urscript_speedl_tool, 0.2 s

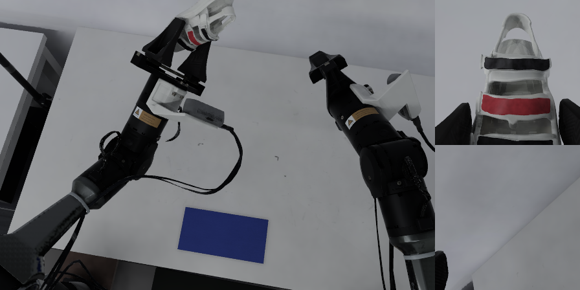R 186 581 325, -15 52 84, 52 76 -38, 88. L -43 517 364, 47 -42 77, 59 80 7, 56. Camera 930, 0 94 34, 100 0 0

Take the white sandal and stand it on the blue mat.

speedl(in_tool([-0.128, -0.065, -0.005, 0.07, -0.20, -0.13]), a=5) # right
rq_move(0) # right
speedl(in_tool([-0.034, 0.112, -0.070, -0.26, -0.41, -0.24]), a=5) # left
rq_move(210) # left
